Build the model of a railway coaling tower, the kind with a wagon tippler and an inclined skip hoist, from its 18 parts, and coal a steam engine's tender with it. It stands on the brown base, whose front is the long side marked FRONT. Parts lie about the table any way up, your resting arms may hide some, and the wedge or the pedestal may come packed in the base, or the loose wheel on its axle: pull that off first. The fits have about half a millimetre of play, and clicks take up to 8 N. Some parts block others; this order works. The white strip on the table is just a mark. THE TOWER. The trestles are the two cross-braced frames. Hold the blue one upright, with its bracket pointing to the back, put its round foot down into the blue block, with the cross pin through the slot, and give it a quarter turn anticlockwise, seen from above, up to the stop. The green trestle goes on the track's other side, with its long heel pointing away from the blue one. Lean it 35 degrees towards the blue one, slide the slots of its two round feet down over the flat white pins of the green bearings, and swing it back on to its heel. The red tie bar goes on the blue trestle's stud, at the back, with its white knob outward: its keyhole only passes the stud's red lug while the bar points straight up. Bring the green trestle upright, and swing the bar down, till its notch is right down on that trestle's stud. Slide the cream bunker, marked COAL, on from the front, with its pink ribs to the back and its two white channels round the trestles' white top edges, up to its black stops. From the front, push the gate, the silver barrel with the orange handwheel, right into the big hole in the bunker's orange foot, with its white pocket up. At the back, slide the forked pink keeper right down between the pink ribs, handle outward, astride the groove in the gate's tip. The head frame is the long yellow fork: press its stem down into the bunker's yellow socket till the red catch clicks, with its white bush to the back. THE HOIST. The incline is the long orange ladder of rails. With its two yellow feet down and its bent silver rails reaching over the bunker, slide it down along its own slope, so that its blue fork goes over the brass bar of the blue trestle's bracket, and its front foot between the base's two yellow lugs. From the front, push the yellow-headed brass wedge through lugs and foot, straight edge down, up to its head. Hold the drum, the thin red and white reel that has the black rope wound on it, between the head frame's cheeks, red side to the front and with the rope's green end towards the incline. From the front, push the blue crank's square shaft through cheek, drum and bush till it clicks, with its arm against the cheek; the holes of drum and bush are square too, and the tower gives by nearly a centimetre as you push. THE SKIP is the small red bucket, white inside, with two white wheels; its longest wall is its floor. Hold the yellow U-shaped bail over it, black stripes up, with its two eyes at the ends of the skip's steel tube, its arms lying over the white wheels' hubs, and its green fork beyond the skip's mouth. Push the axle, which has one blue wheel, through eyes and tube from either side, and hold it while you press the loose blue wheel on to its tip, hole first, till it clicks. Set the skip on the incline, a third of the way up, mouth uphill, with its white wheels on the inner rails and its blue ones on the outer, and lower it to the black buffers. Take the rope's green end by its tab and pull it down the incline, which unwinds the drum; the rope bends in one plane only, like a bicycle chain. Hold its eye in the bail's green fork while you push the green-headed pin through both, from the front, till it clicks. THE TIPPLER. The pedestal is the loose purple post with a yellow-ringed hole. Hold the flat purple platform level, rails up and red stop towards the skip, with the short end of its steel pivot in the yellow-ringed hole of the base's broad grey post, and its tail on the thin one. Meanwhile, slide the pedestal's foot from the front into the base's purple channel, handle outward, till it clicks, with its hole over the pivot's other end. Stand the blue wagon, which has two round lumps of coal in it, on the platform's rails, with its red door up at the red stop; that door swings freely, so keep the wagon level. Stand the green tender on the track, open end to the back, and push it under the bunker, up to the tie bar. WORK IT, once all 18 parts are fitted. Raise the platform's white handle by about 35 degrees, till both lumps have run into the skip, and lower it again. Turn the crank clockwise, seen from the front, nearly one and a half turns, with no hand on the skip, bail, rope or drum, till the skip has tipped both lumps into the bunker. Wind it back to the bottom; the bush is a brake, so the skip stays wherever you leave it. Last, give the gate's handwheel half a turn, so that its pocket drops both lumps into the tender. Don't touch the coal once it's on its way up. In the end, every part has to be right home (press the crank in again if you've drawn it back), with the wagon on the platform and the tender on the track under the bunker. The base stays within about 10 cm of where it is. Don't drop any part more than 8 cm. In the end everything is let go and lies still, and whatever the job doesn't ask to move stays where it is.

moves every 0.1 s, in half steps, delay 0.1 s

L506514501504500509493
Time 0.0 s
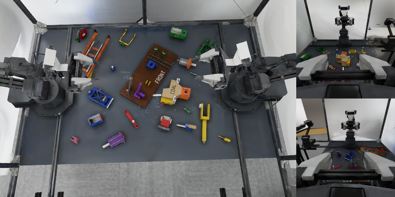C573 R534663325400493494494500600063 L450669325600502501501499400062

L511530504505498519493
L517546507510498531500
L521552507512498536500
L521554507513500539500
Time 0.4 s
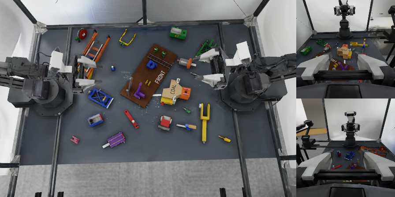C573 R534663325400493494494500600063 L452678326598519502501505400056

L519554506513500539500
L513552505513500539500
L510550506513502539500
L507548504513504539500
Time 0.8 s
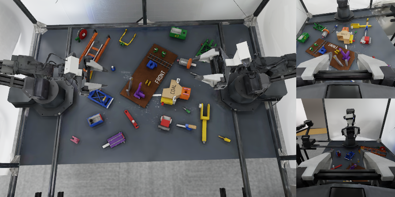C573 R534663325400493494494500600063 L453691327590544503497512401056

L502548501514506540500
L499544497511508538500
L497542494511512538500
L493540492508512539500
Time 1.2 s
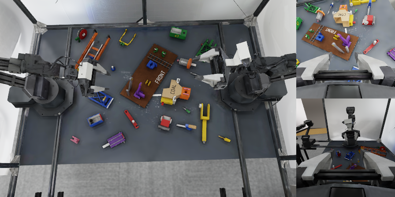C573 R534663325400493494494500600063 L452702327575567503489517402056

L490540490506514538500
L486536488505516537500
L484534487505516537500
L482532488502514538500
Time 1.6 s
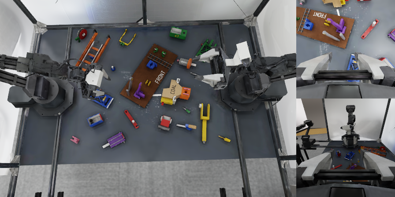C573 R534663325400493494494500600063 L448711326555584500476517404056

L481530485502516538500
L478526483500518537500
L475522484500518537500
L475520484497518537500
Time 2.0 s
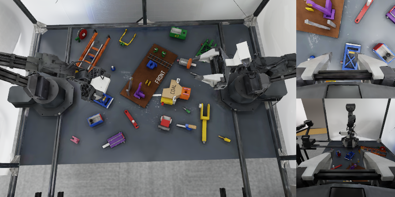C573 R534663325400493494494500600063 L443717324535594497464511407056

L475516484497518535500
L484508487496514523500
L497508489497508510500
L507510492
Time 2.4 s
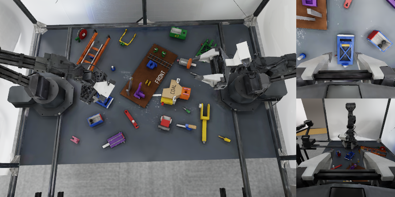C573 R534663325400493494494500600063 L438722322514599493454500411056

L508512493
L507510495498502499500
L503512495
L501514494
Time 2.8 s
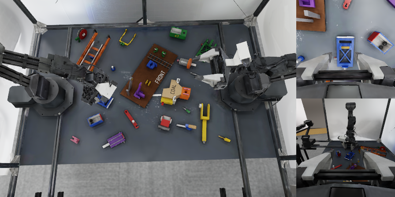C573 R534663325400493494494500600063 L439724321514599492454500411056

L500516496500502500500
L498510495
L497504496
L497500496
